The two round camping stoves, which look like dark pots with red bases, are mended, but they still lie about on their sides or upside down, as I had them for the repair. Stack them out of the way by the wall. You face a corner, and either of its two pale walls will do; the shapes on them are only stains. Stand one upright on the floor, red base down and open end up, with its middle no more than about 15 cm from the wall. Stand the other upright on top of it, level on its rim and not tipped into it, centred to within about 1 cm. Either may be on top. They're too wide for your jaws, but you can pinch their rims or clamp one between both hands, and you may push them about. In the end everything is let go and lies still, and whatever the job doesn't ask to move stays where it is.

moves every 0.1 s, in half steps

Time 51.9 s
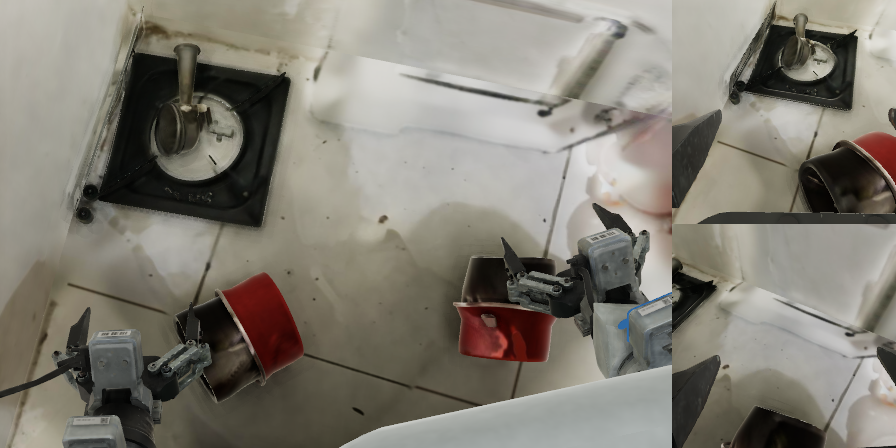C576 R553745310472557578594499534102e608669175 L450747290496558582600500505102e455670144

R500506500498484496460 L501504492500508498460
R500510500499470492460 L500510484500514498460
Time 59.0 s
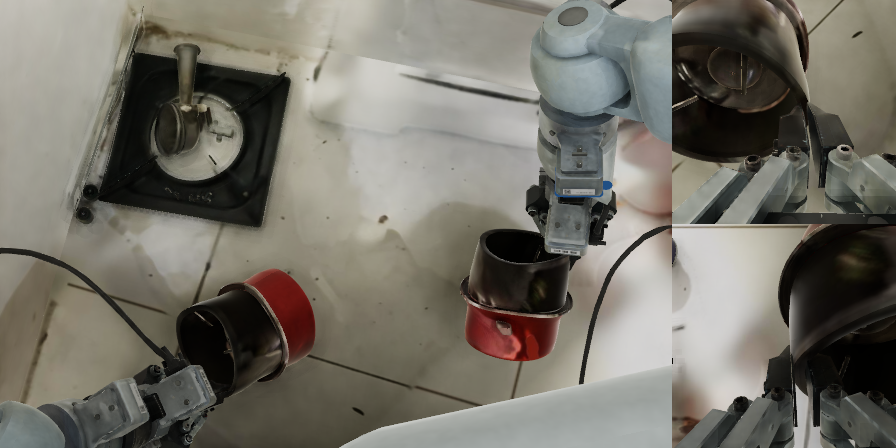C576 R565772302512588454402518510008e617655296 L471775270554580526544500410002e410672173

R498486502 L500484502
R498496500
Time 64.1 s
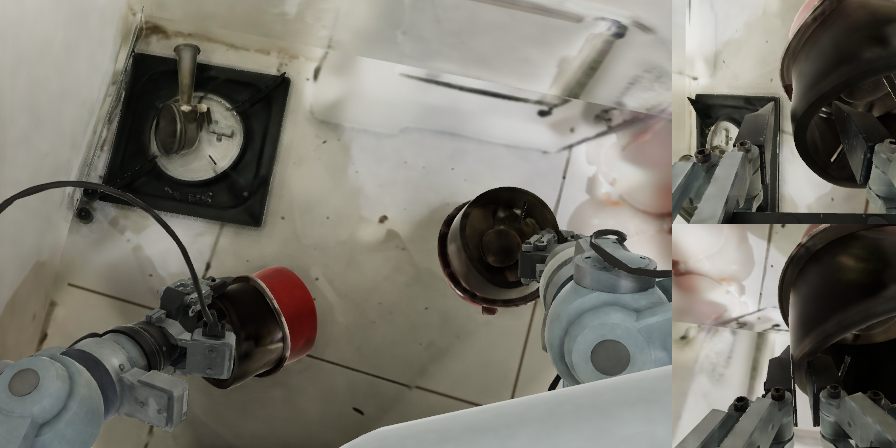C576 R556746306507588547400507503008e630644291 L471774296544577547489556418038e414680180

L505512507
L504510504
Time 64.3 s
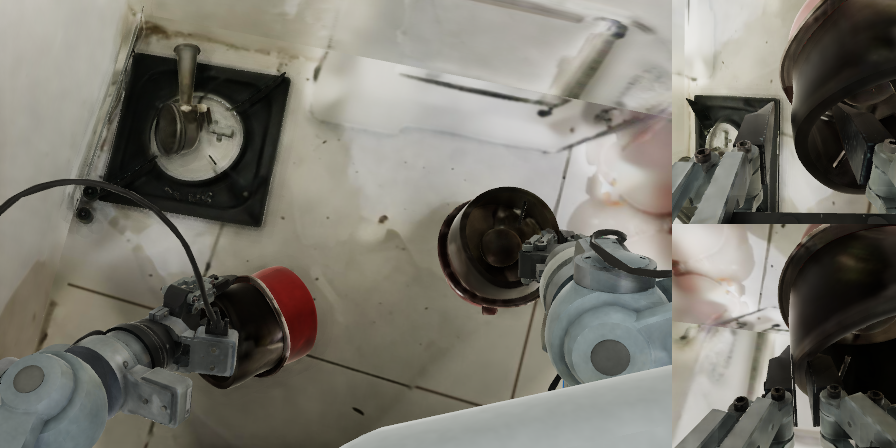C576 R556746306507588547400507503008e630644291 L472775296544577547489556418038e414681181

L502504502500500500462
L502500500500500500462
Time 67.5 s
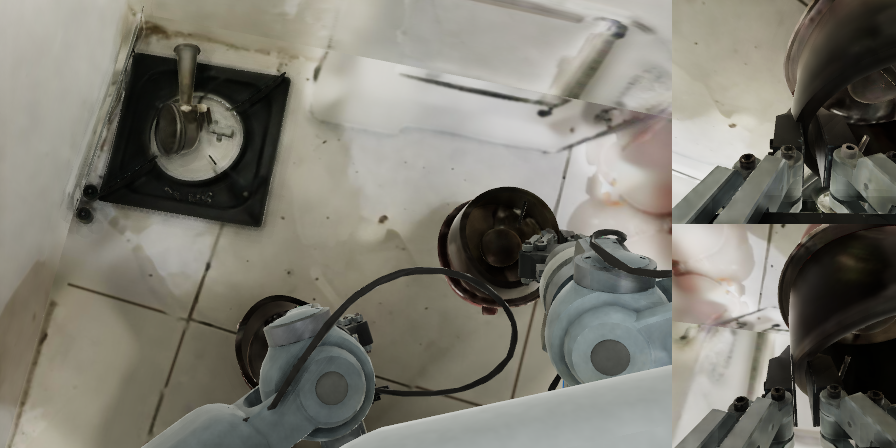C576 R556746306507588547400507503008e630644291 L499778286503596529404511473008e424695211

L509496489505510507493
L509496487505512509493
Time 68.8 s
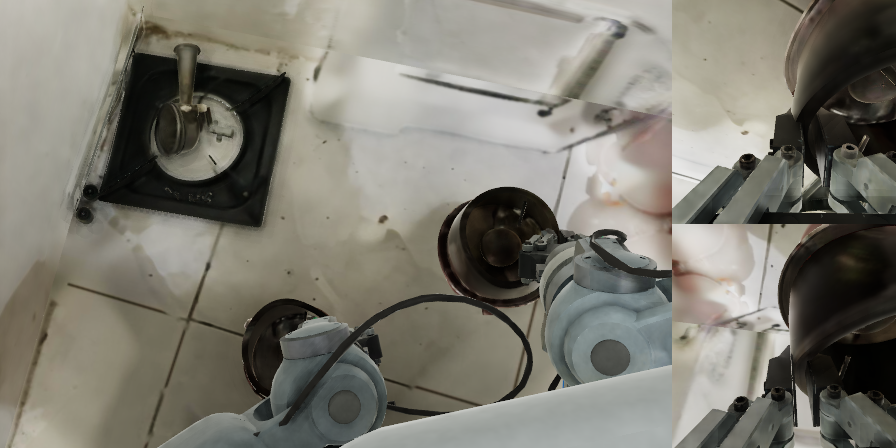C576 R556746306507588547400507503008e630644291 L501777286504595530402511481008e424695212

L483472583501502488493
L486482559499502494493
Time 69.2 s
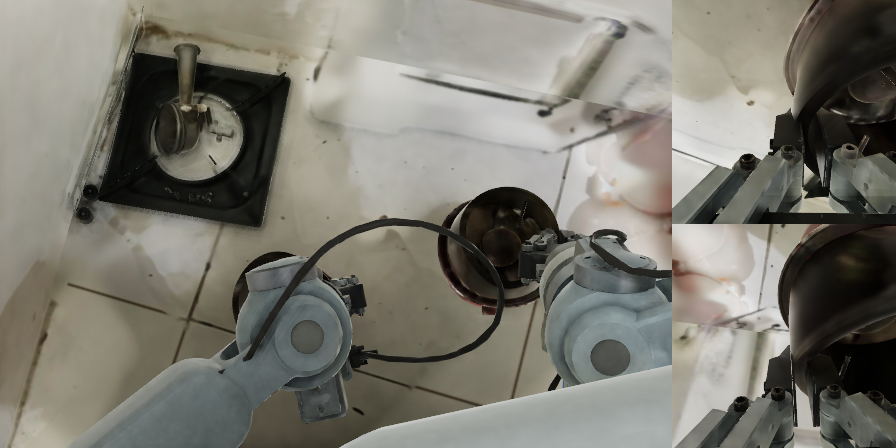C576 R556746306507588547400507503008e630644291 L499774298511595528403516484008e422694219

L502480581501506492493
L498484560501504494493
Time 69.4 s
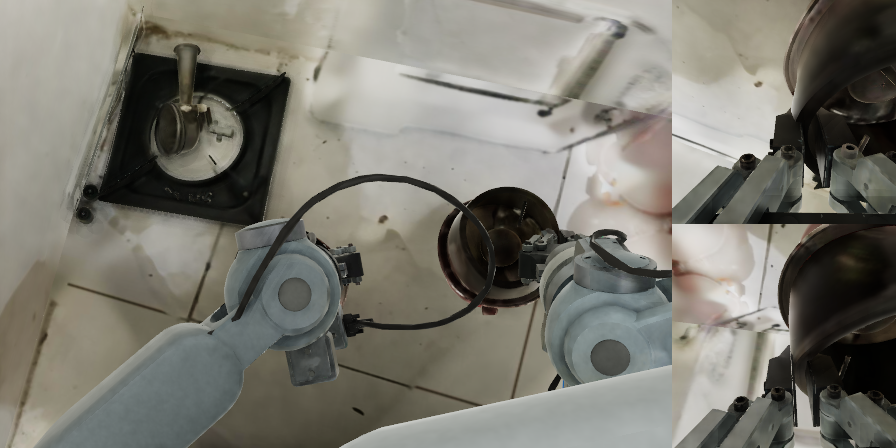C576 R556746306507588547400507503008e630644291 L499772305514595528403518486008e422693223

L504490555500506498493e494486556
L515494564500512498493e496484572
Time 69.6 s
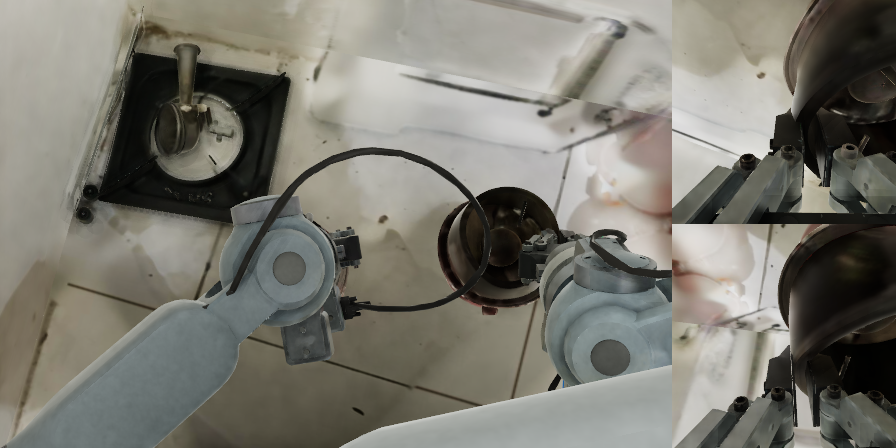C576 R556746306507588547400507503008e630644291 L500771310515595527403519488008e422692228

L516490582502514498493
L508496557502508500493
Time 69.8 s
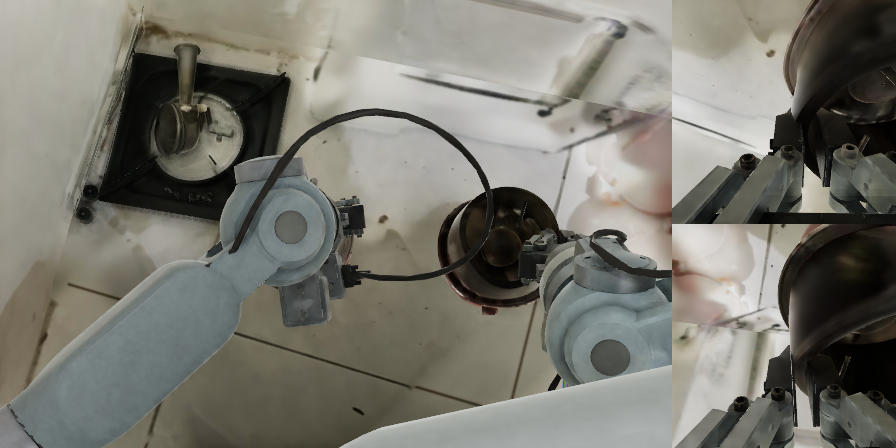C576 R556746306507588547400507503008e630644291 L501770318517595527402520493008e422691235

L515502552502510502493
L526506557502516502493e506474579
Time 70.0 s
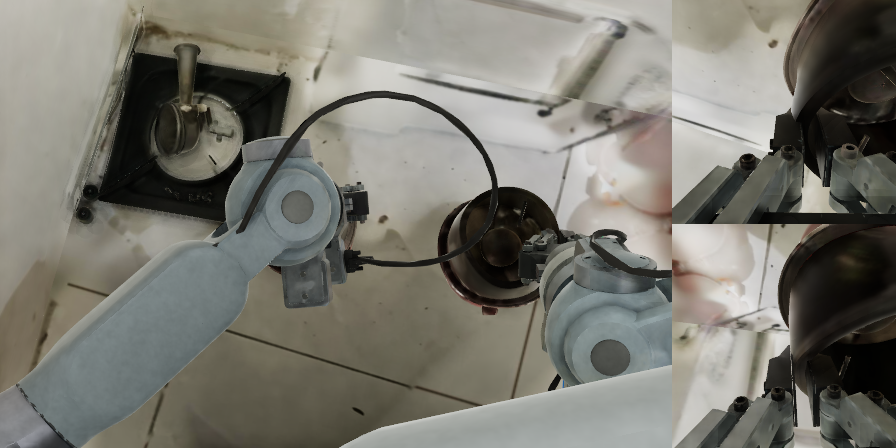C576 R556746306507588547400507503008e630644291 L503771322518595526402519497008e424690240

L529502573504516502493e506462595
L510502555504512504493
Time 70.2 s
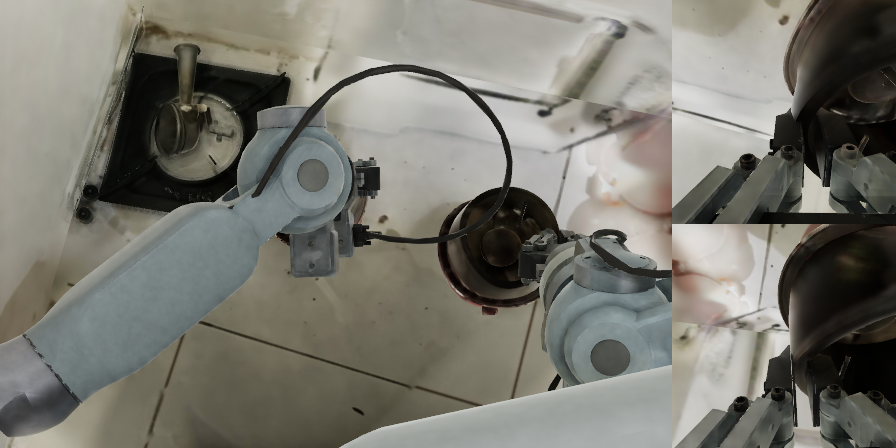C576 R556746306507588547400507503008e630644291 L505771327518595527402519502008e424687248

L517510548503514506493
L531520553503518508493
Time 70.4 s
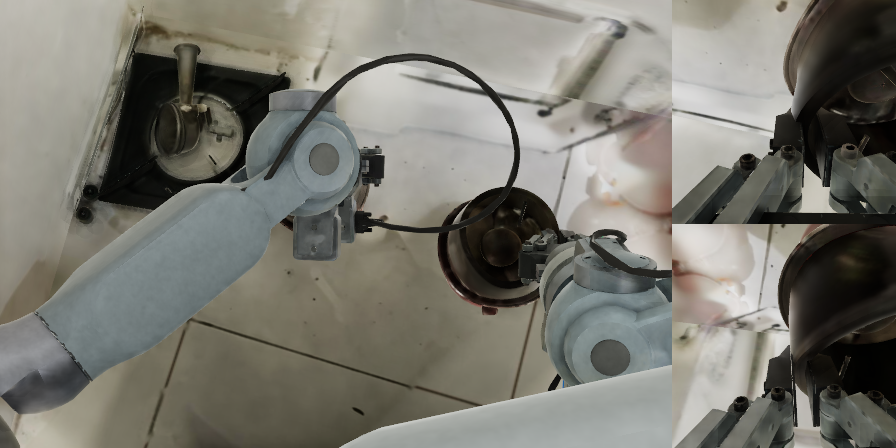C576 R556746306507588547400507503008e630644291 L508772333518595527402516509008e427685254

L538516562503518508493e533460588
L521512546503512506493e516452578
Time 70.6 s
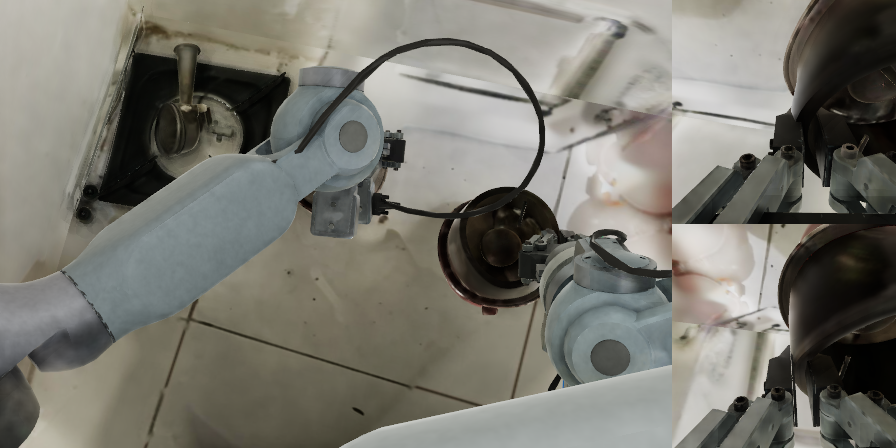C576 R556746306507588547400507503008e630644291 L512774338518595527402514515008e431682261

L508512543505512509493
L513516533503512508493
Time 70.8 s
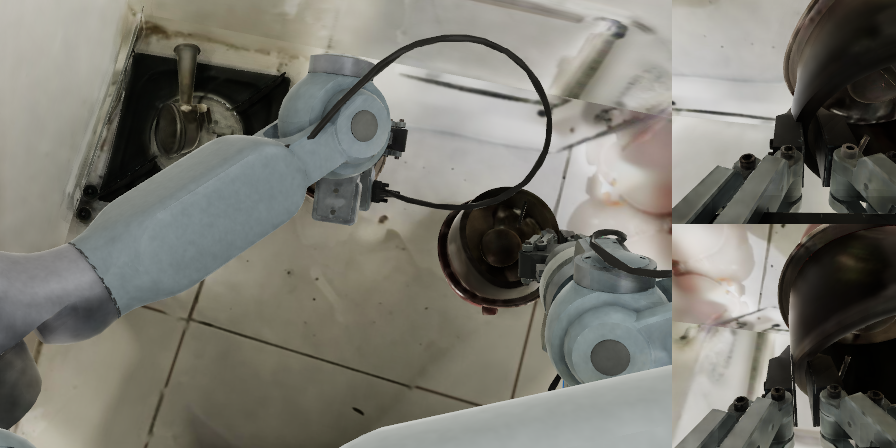C576 R556746306507588547400507503008e630644291 L513775342516595528402511519008e432680266

L521512528501510506493
L515508526502508504493e517464546
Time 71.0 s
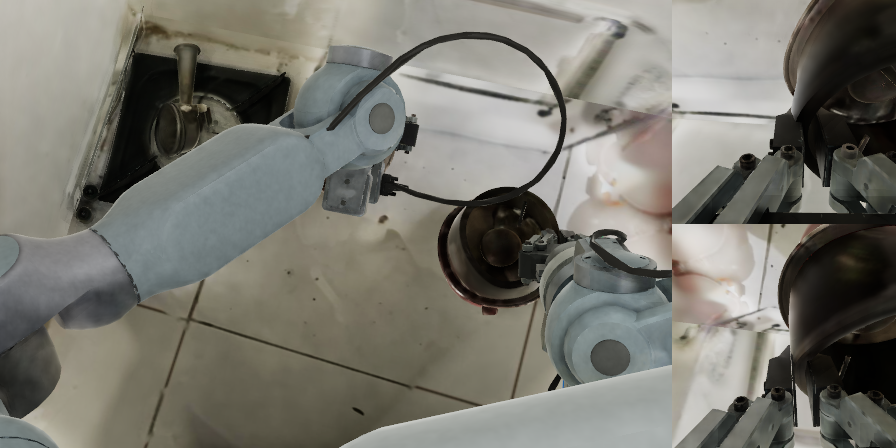C576 R556746306507588547400507503008e630644291 L516777344516595527403510522008e436678269

L508508523504506504493e511458547
L502504522503506506493
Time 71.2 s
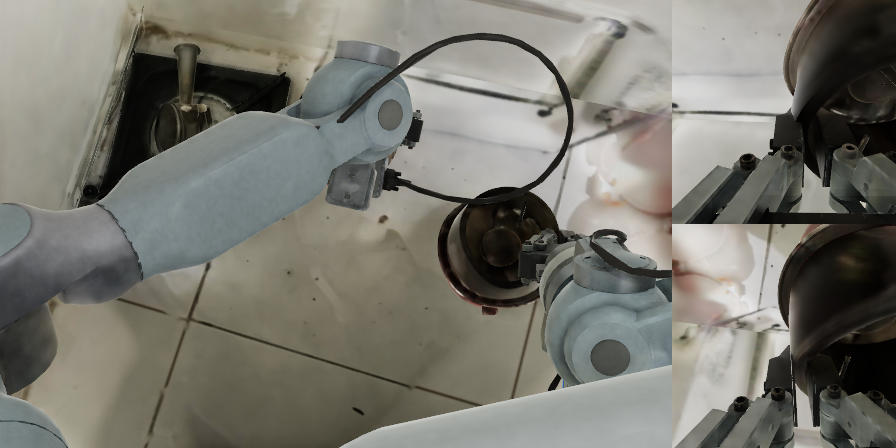C576 R556746306507588547400507503008e630644291 L516777346515595528403508525008e437674274

L506504517502506504493
L510504515
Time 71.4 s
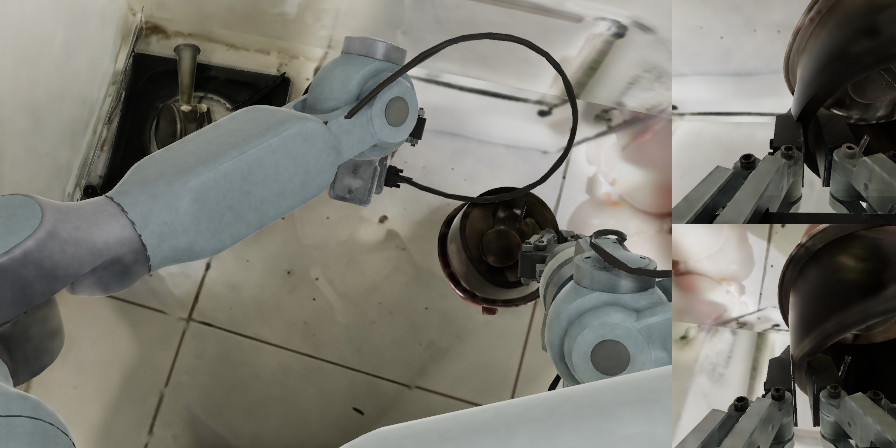C576 R556746306507588547400507503008e630644291 L517778347514595528404507526008e438673275

L507504515502504502493e513474528
L507504515e513470532
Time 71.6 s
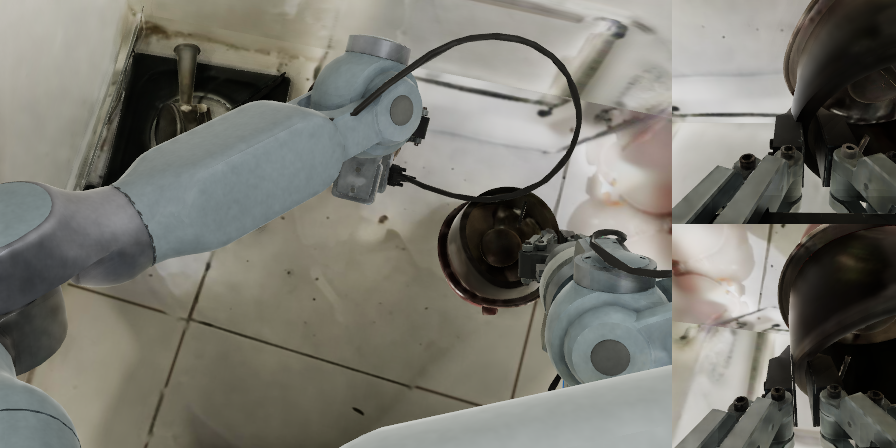C576 R556746306507588547400507503008e630644291 L518779348514595528404506528008e439672277

L502500516502504502493
L501498510
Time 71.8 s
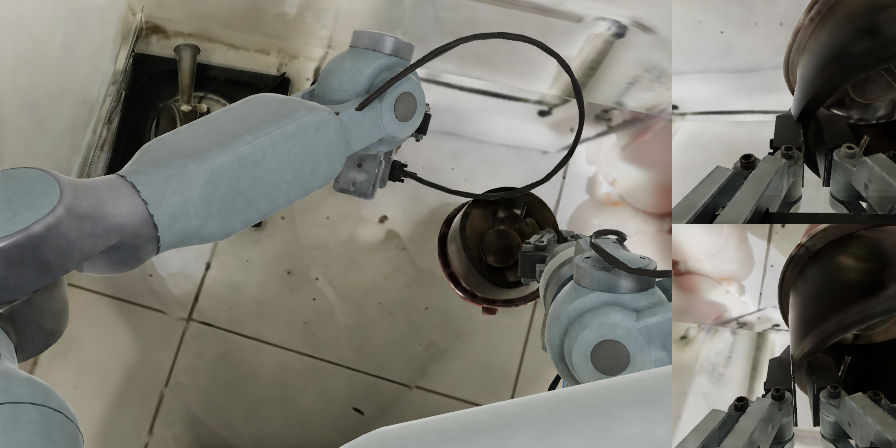C576 R556746306507588547400507503008e630644291 L518779349514595528404506529008e440670279

L499498506
L500496504
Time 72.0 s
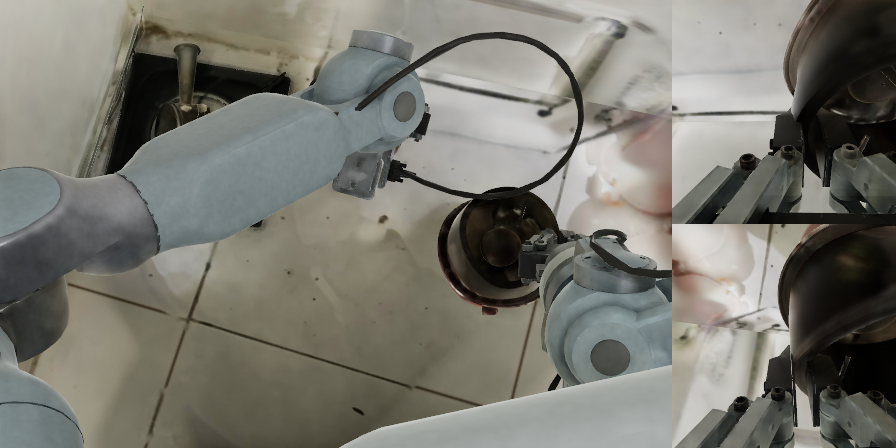C576 R556746306507588547400507503008e630644291 L518779349514595528404506529008e440670279

L500496504
L500496504
hold
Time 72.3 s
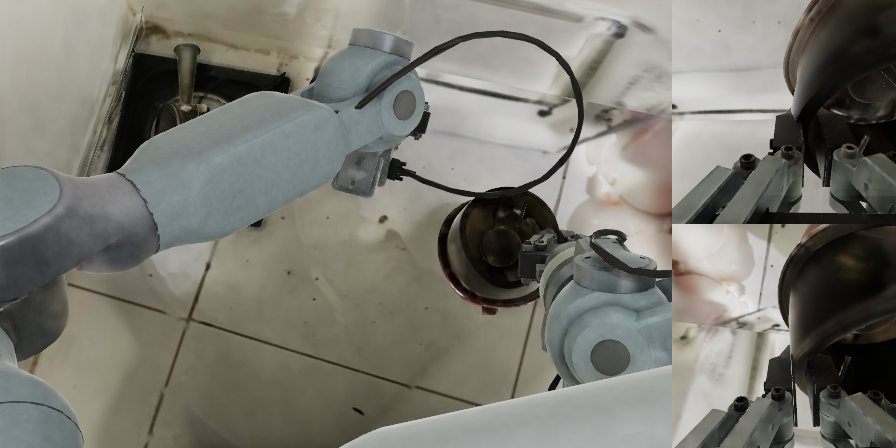C576 R556746306507588547400507503008e630644291 L518779349514595528404506529008e440670279

hold
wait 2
L502510500
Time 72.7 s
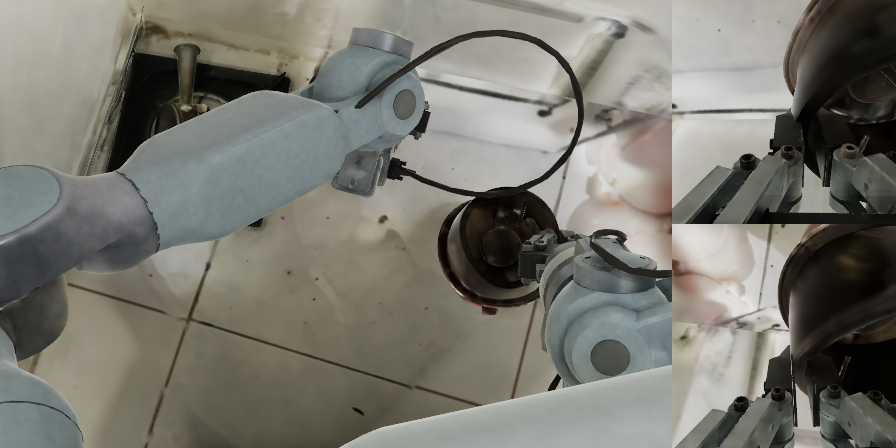C576 R556746306507588547400507503008e630644291 L518779349514595528404506529008e440670279

L502516500
L500518500
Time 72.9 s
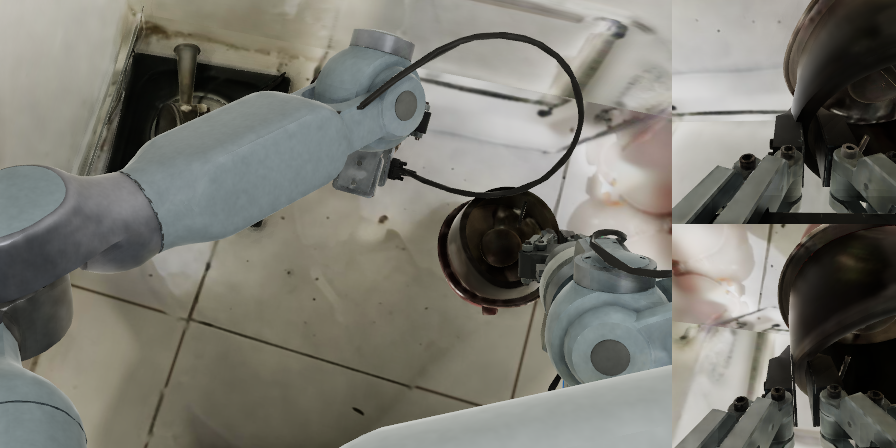C576 R556746306507588547400507503008e630644291 L518780349514595528404506529008e441670279

L498518498
L498518498e507492509
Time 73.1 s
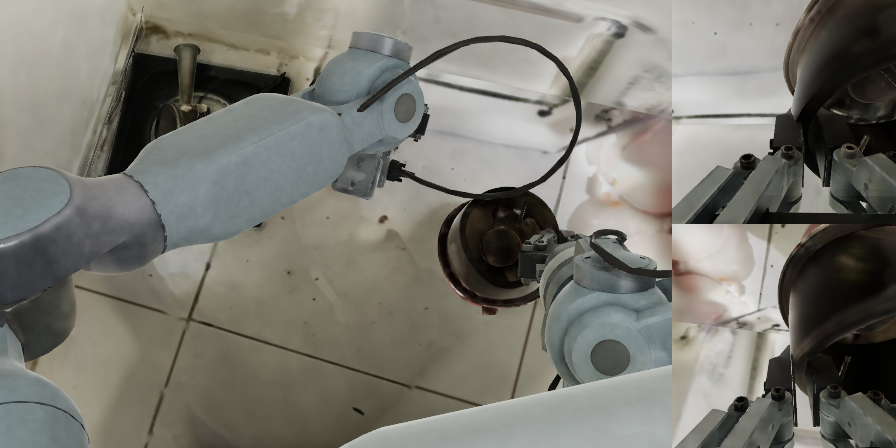C576 R556746306507588547400507503008e630644291 L518781350514595528404506529008e441670279

L500516498e507488511
L498510502
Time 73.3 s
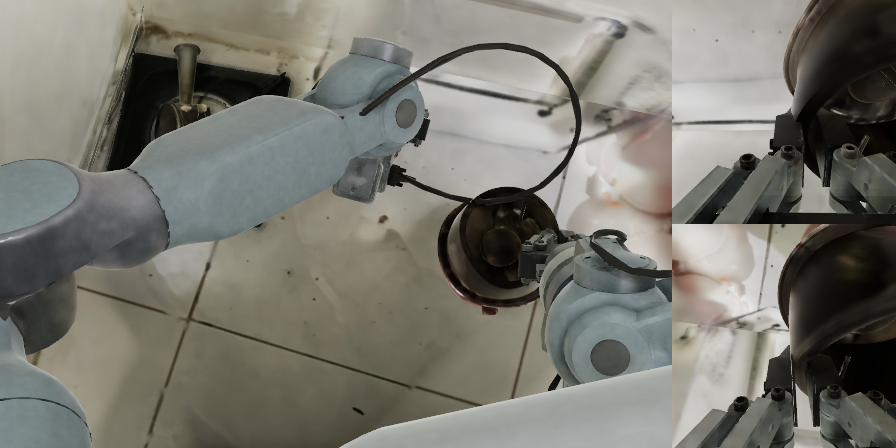C576 R556746306507588547400507503008e630644291 L518783349514595528404506529008e442669280

L497508506
L500506502
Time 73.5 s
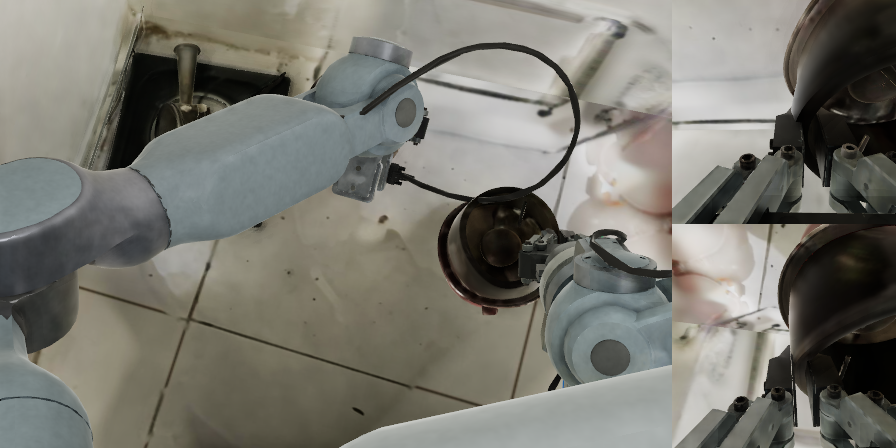C576 R556746306507588547400507503008e630644291 L518784349514595528404506529008e443669281

hold
L498504498
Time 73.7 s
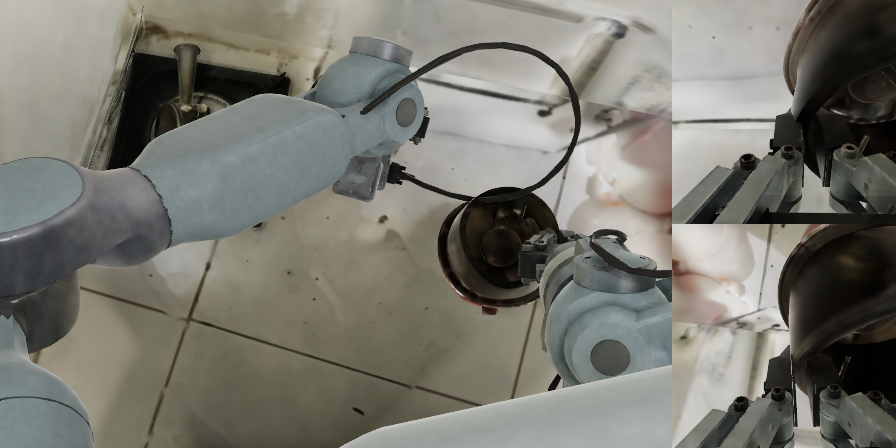C576 R556746306507588547400507503008e630644291 L518784350514595528404506529008e443669281

L498504498
L498504498
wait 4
L500502498500500500515
L500502498500500500515
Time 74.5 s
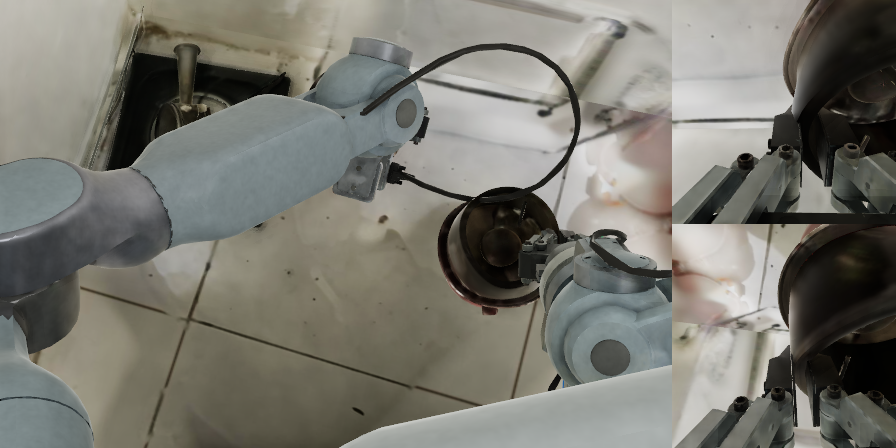C576 R556746306507588547400507503008e630644291 L518784350514595529404506529014e443669281

L500502498500500500512
hold
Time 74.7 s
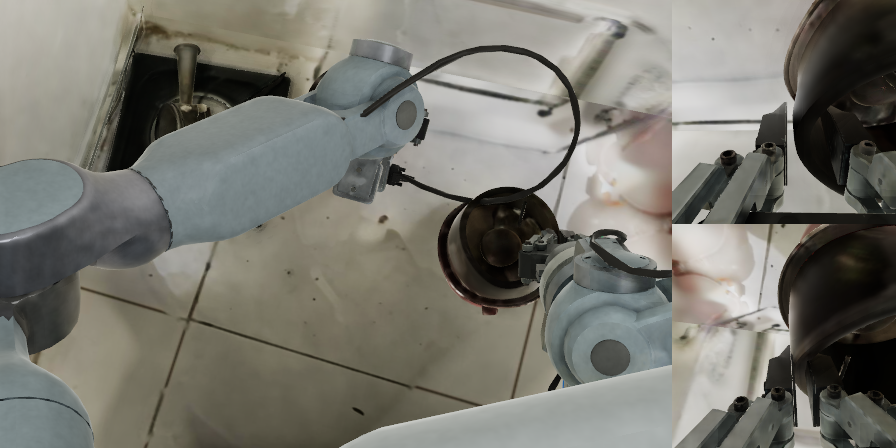C576 R556746306507588547400507503008e630644291 L518784349514595529404506529021e443669280

hold
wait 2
L498478498
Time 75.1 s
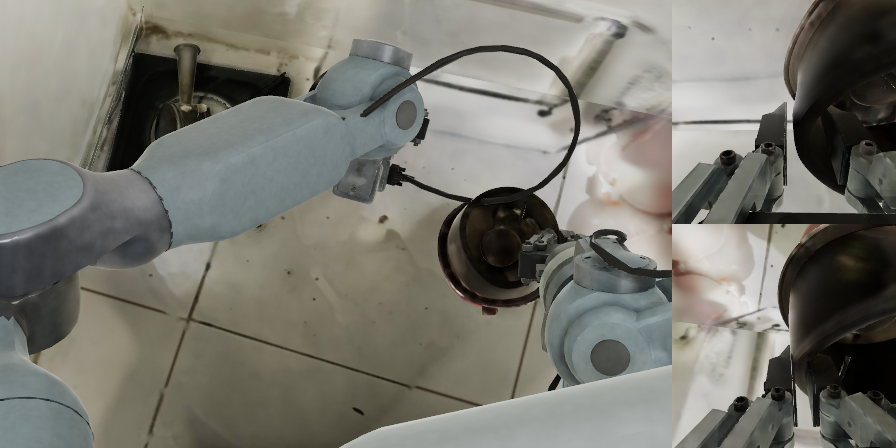C576 R556746306507588547400507503008e630644291 L518784349514595529404506529022e442669280

L497456494
L495436493502500502500
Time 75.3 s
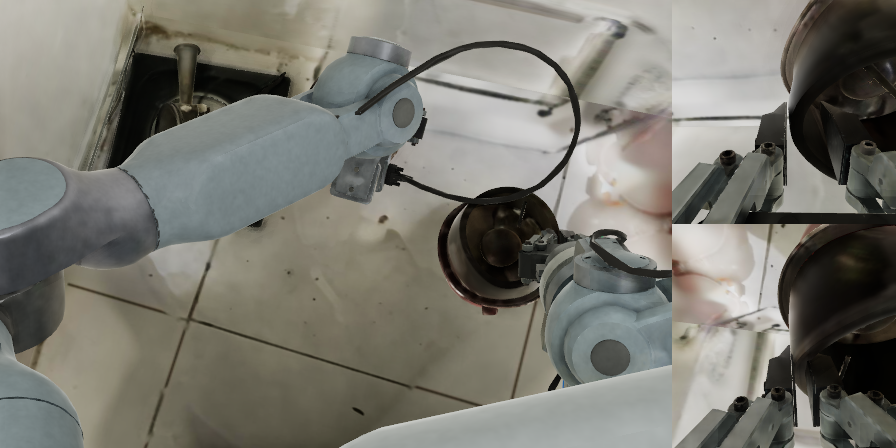C576 R556746306507588547400507503008e630644291 L517781348513595528404505528022e440668280

L493428491502500504500
L480438484503500512500e476466514
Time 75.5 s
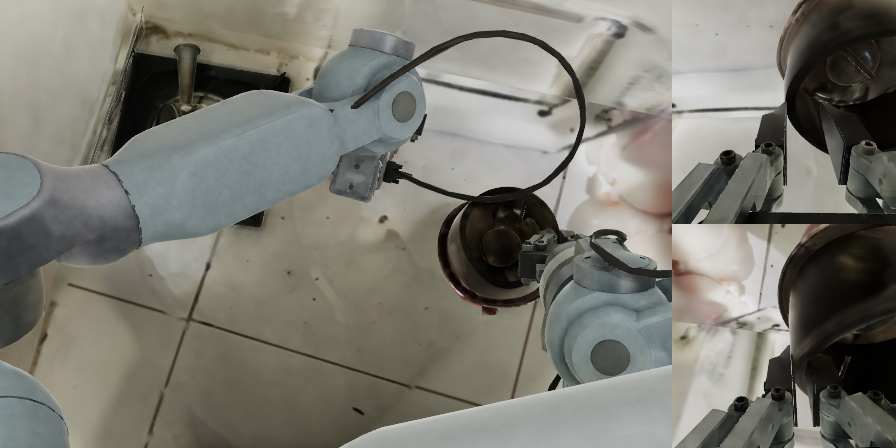C576 R556746306507588547400507503008e630644291 L516774347511595529404503528022e437666281

L466450482506498521500e484468514
L454464475509498529540
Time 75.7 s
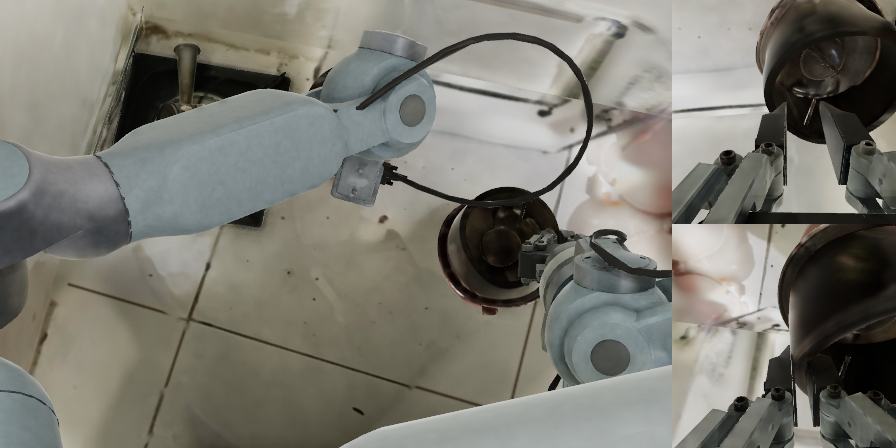C576 R556746306507588547400507503008e630644291 L510768345500595532404491526027e435662282

L449474471509498531540
L448478462509498531540
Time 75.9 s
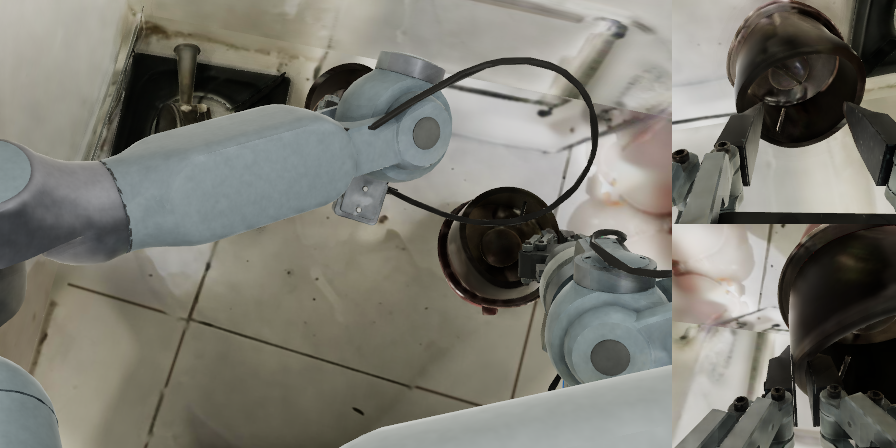C576 R556746306507588547400507503008e630644291 L504766342488593535405479524058e435662282

L448476460511498529540
L475486471506502517537
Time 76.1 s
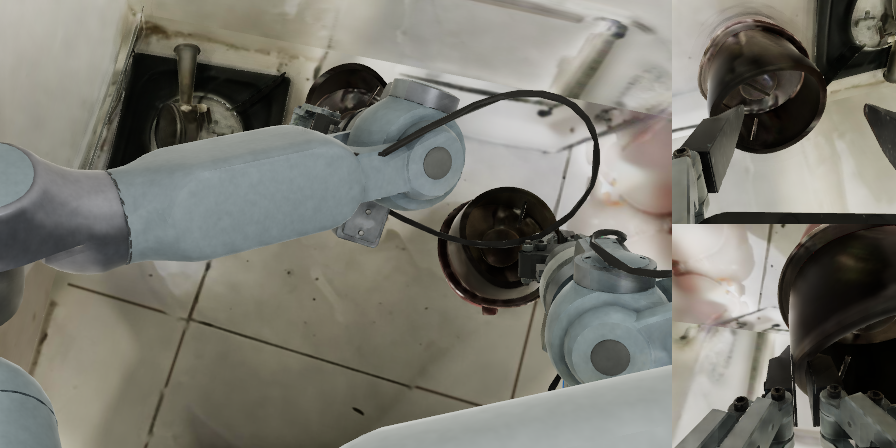C576 R556746306507588547400507503008e630644291 L499763339479590538408469522084e435662282

L477492465507504515523
L460486458512504519509e492494501
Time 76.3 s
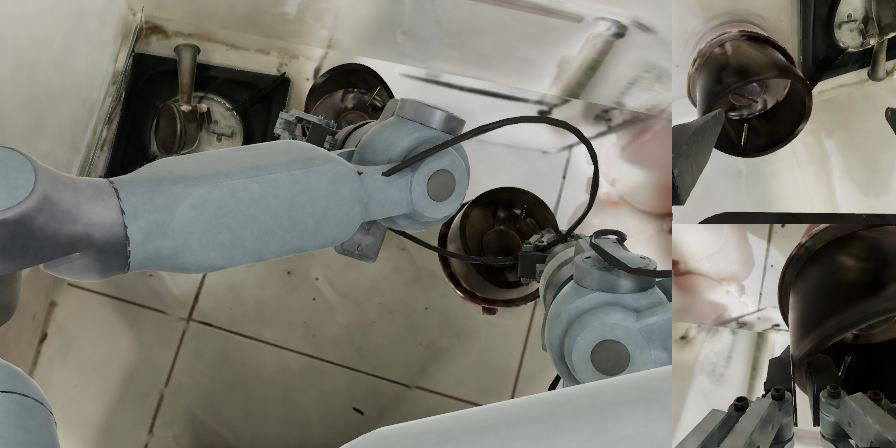C576 R556746306507588547400507503008e630644291 L495762336474587542410463522099e434662282

L464492436512508517500e482492496
L468492436515512514500
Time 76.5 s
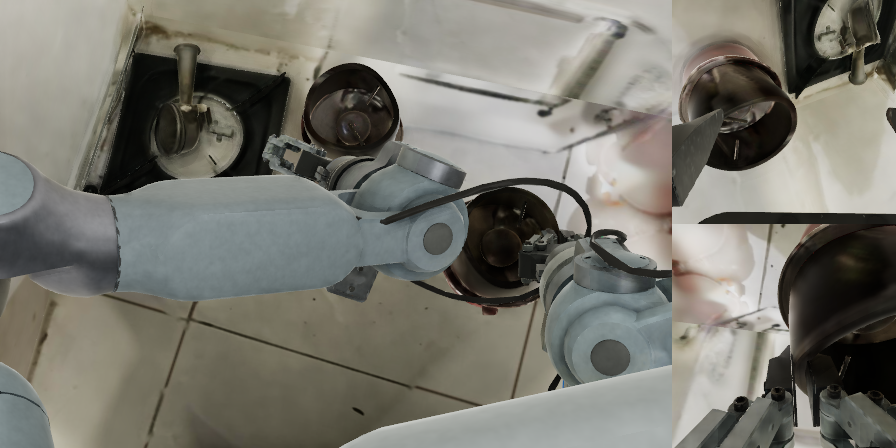C576 R556746306507588547400507503008e629644291 L491761331470583548413456522100e432662281

R482500522500502502493 L479498431511518507500
R461500544500504502493 L486508424508520503500
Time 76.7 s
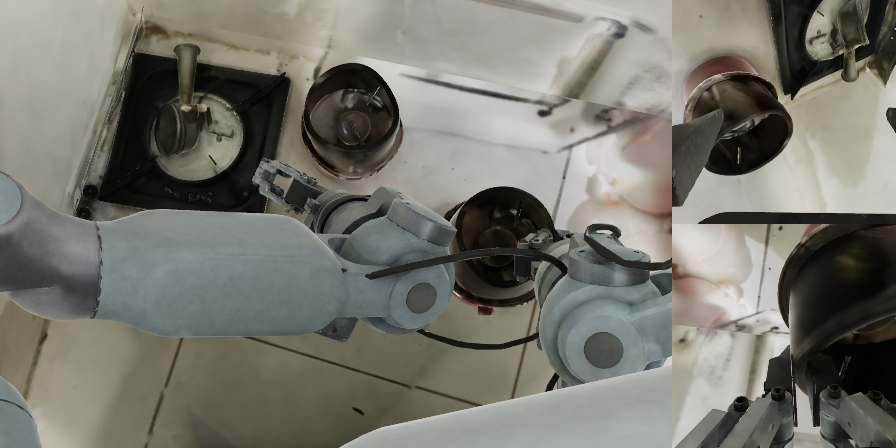C576 R555747306507589546400507503008e629644292 L490760326471580552415453524100e430662280

R458496556 L491508437506518501500
R462496556502504500493 L495512435506520497500
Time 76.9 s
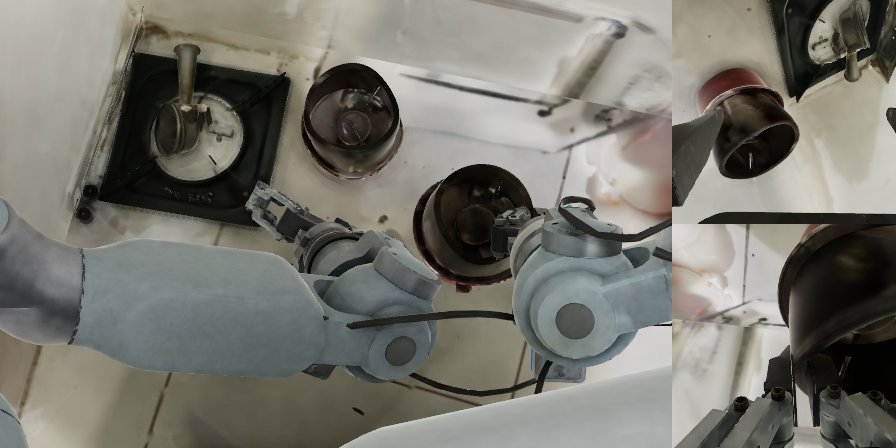C576 R549746312507588547400505504008e625645295 L488761320474578556417452528100e427663278

R462498556502506500493 L495514431507524495500e467494485
R460496556504504502493 L493518429502520496500e473494487
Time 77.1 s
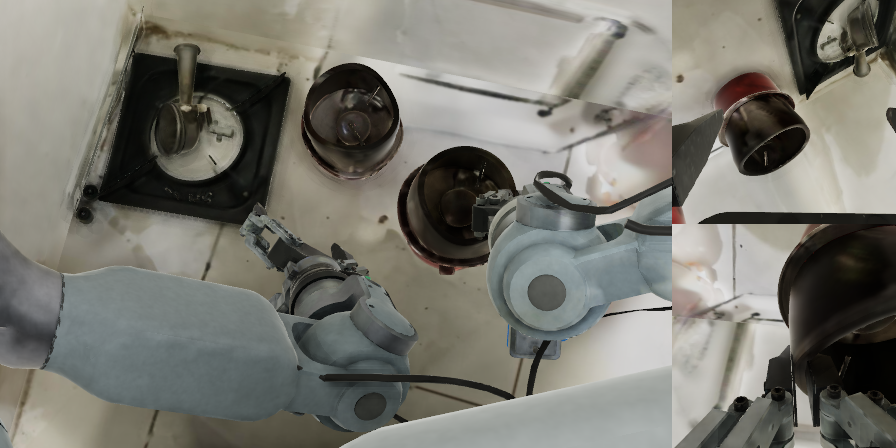C576 R545746317507588546400505506008e621646298 L488762313481577561419453534100e424662276

R462496554502504500493 L498508464500510498500
R460498558500506500493e454494535 L499502490
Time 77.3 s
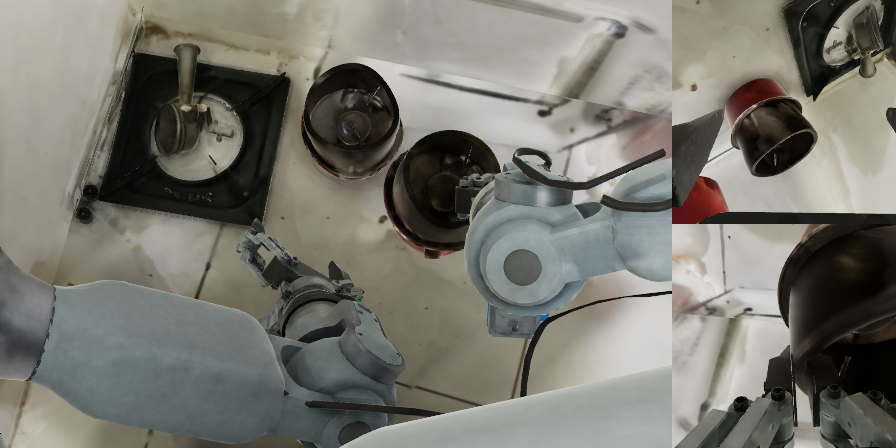C576 R540746322508589546400505507008e617646301 L488764309484577562420453537100e422662275

R462494556e456488534
R464494561504504500493
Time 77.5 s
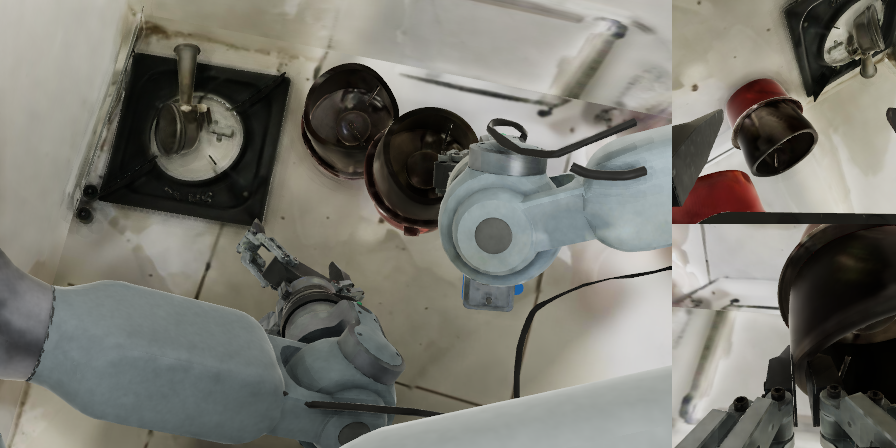C576 R536746328508588546400504509008e612645305 L488764309484577562420453537100e422662275

R462500558502506498493
R462498554
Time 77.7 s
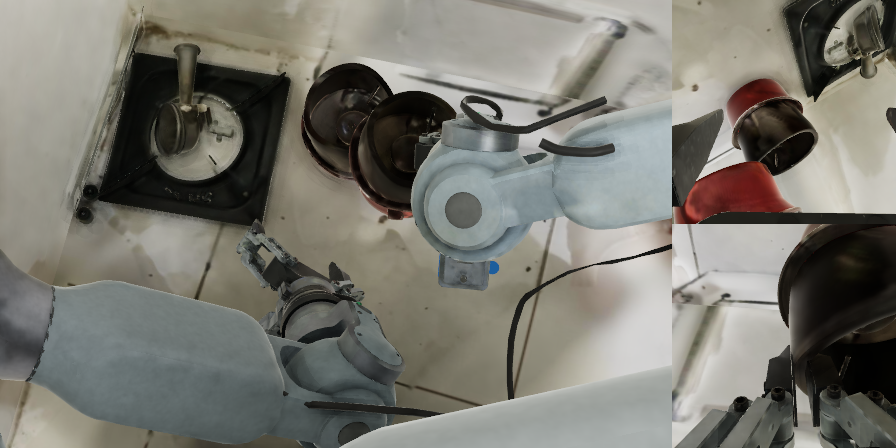C576 R532746333509588547401505510008e608646307 L488764309484577562420453537100e422662275

R464498557502506500493
R466502555500508498493e449484531
